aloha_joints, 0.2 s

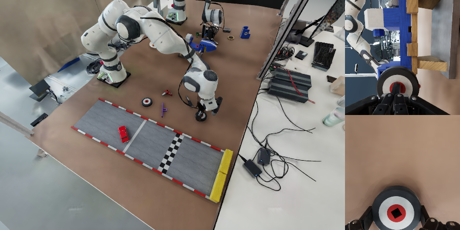R joints 2 52 -6 -82 6 133 -9, 720 -551 10, 0 0 -100, 7 -100 0, 76. L joints 9 48 -28 -121 -99 113 -100, 476 112 110, 7 -100 0, 1 0 -100, 0. Camera 846 -1128 869, -28 48 -83, 87 49 -2
[0.154, 0.829, -0.490, -2.110, -1.729, 1.964, -1.750, 0.00, 0.039, 0.902, -0.106, -1.431, 0.113, 2.328, -0.161, 0.86]

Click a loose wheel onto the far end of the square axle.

[0.154, 0.829, -0.490, -2.110, -1.730, 1.964, -1.750, 0.00, 0.011, 0.713, -0.042, -1.630, 0.185, 2.384, -0.268, 0.41]
